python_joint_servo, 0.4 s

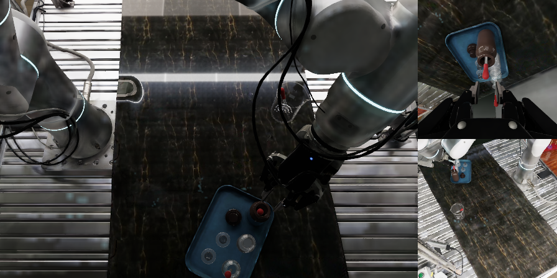R joints -1 -25 0 103 -23 17 -37, 501 -228 188, -32 -36 -88, 74 -67 0, 27. Camera 374 -344 837, -1 37 -93, 100 0 -1
arm.servo_j([-0.020, -0.443, 0.003, 1.800, -0.395, 0.292, -0.654])
arm.gripper.move(0.027)

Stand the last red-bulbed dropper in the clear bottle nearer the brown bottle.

arm.servo_j([-0.008, -0.447, -0.001, 1.790, -0.380, 0.286, -0.628])
arm.gripper.move(0.026)
